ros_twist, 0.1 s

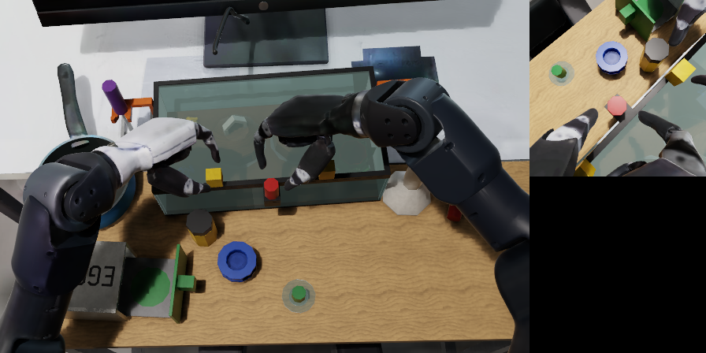R 471 -1 153, -37 33 -87, 68 73 -1, 38, tips 16 90 172, 17 143 187, 0 93 117, -19 97 120, -36 103 117. L 477 90 152, -15 -59 -80, 94 -33 6, 35, tips -4 91 164, -3 145 176, 10 97 112, 24 100 112, 41 104 109. Camera 148 -4 874, 40 2 -91, -2 -100 -4

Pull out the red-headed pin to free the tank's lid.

right_twist: {linear: {x: 0.000, y: 0.000, z: 0.000}, angular: {x: 0.00, y: 0.00, z: 0.00}}
right_gripper: {position: 0.045}
right_thumb: {thumb_x: 0.000, thumb_y: 0.000, thumb_z: 0.000}
right_index: {index_x: 0.000, index_y: 0.000, index_z: 0.000}
right_middle: {middle_x: 0.000, middle_y: 0.000, middle_z: 0.000}
right_ring: {ring_x: 0.000, ring_y: 0.000, ring_z: 0.000}
right_little: {little_x: 0.000, little_y: 0.000, little_z: 0.000}
left_twist: {linear: {x: 0.025, y: -0.005, z: -0.016}, angular: {x: -0.15, y: 0.34, z: 0.07}}
left_gripper: {position: 0.042}
left_thumb: {thumb_x: 0.000, thumb_y: 0.000, thumb_z: 0.000}
left_index: {index_x: 0.000, index_y: 0.000, index_z: 0.000}
left_middle: {middle_x: 0.000, middle_y: 0.000, middle_z: 0.000}
left_ring: {ring_x: 0.000, ring_y: 0.000, ring_z: 0.000}
left_little: {little_x: 0.000, little_y: 0.000, little_z: 0.000}
